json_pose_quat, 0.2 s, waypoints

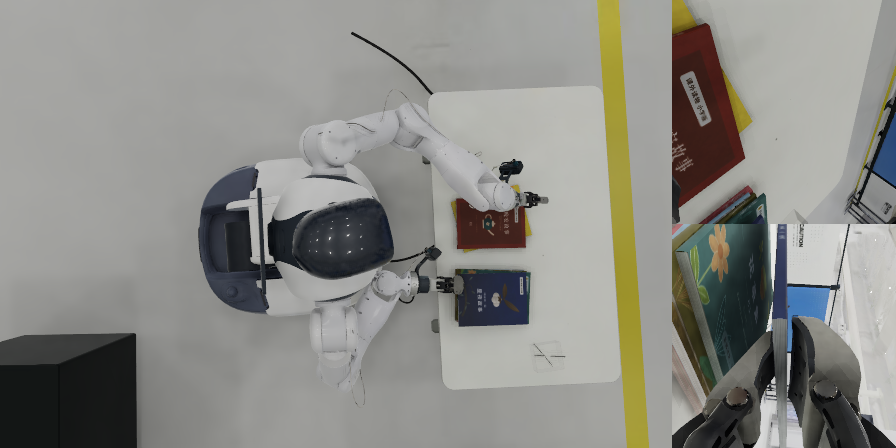R 416 -160 67, 100 -5 -8, 8 0 100, 7. L 631 100 110, 69 -2 -72, 72 -2 69, 125. Camera 2 -28 2010, 1 4 -100, 100 -3 1
{"right": {"position": [0.416, -0.160, 0.067], "rotation": [0.494, 0.530, 0.508, 0.465], "gripper": 0.007}, "left": {"position": [0.631, 0.100, 0.110], "rotation": [0.265, 0.667, 0.646, 0.259], "gripper": 0.125}}

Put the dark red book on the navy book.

{"right": {"position": [0.417, -0.158, 0.070], "rotation": [0.495, 0.527, 0.509, 0.468], "gripper": 0.000}, "left": {"position": [0.630, 0.100, 0.110], "rotation": [0.266, 0.666, 0.646, 0.259], "gripper": 0.126}}
